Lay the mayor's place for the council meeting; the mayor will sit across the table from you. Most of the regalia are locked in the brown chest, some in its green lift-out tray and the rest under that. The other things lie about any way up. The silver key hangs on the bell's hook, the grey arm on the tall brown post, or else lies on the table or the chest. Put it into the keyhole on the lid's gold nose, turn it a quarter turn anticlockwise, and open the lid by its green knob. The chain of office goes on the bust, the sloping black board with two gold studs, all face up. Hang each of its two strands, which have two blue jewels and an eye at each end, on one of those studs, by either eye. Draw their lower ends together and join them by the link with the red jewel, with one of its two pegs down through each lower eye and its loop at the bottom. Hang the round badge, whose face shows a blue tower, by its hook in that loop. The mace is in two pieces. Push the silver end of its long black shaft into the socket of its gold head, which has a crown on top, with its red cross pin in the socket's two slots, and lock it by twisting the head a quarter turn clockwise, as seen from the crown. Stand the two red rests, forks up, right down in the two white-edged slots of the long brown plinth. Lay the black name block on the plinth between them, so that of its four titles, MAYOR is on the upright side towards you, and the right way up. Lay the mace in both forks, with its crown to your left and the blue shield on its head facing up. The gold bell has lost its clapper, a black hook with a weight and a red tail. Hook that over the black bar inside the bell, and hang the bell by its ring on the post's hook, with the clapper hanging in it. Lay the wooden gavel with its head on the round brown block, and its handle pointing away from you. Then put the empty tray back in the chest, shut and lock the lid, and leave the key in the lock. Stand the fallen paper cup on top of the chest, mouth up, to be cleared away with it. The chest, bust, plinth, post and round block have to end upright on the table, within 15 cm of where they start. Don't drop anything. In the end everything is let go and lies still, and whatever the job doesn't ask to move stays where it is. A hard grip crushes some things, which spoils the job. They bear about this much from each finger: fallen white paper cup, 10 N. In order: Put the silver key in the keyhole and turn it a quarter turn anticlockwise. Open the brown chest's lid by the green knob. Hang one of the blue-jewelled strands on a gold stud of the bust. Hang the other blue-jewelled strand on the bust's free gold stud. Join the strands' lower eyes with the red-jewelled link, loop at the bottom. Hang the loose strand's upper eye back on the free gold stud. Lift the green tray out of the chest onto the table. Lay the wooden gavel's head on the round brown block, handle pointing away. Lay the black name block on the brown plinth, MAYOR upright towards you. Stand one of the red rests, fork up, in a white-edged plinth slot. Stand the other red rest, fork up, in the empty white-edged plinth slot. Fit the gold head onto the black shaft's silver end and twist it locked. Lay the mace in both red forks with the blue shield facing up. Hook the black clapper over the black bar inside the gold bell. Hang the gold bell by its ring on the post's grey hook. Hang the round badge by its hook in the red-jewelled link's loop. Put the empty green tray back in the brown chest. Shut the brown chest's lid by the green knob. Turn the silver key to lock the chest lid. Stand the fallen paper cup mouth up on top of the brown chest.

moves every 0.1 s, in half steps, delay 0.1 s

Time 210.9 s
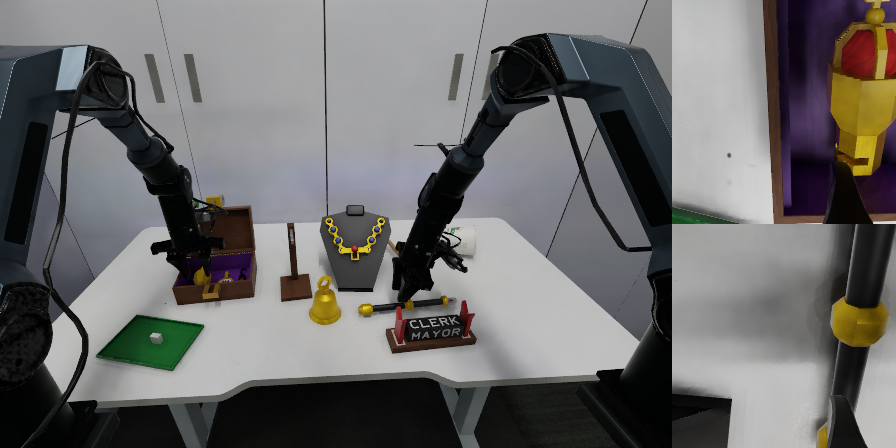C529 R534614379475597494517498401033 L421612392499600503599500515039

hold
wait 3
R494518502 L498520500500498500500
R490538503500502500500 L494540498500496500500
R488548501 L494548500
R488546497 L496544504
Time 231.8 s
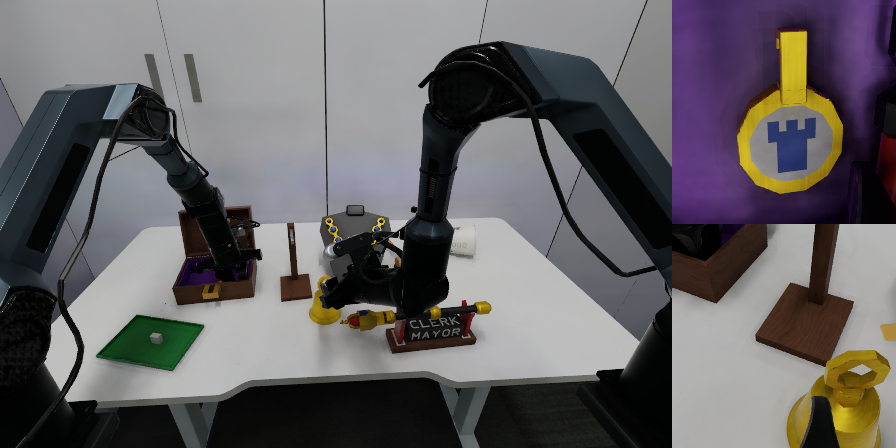C529 R499601372450554568580499560048 L444624395517599502597483514021

R474522532 L500500500500500500490
R480526529 L500500500500500500490
R485526523 L500500500500500500490
R487526521
R493518514
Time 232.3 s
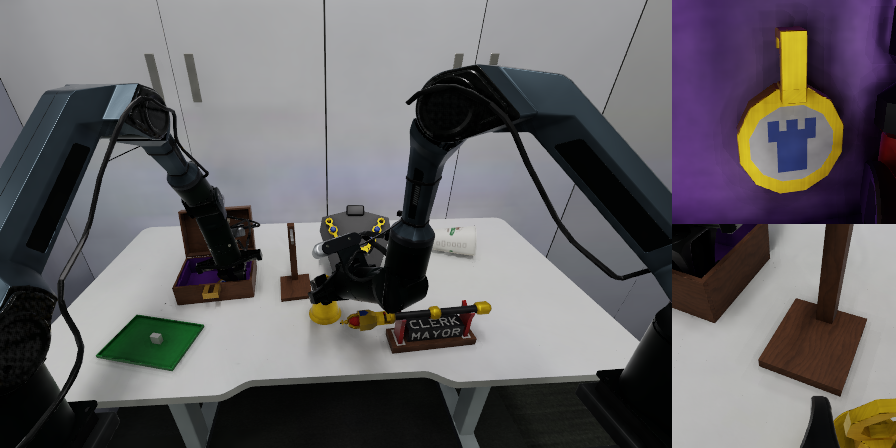C529 R494604378449552568580501559048 L444624395517599502597483514011

R500512506
R504508500
R504508498
R504506498
R504506498
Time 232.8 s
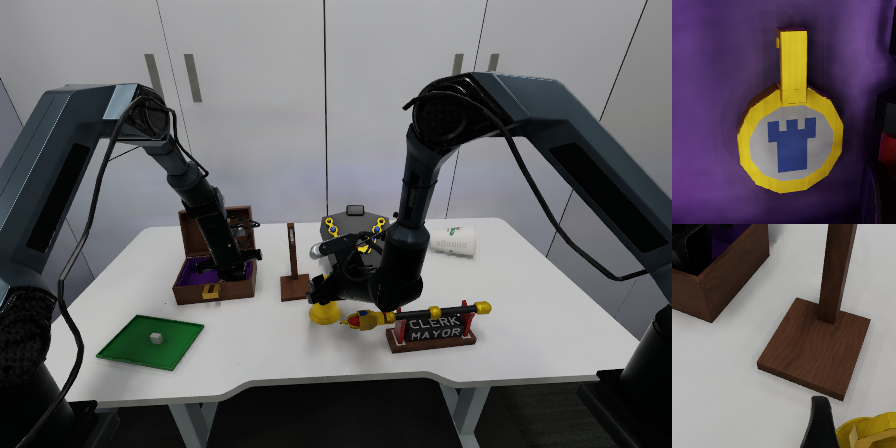C529 R492606379449553568580501560048 L444624395517599502597483514011

hold
hold
hold
hold
R500500500500500502460 L498496500
R500500500500500502460 L498492500
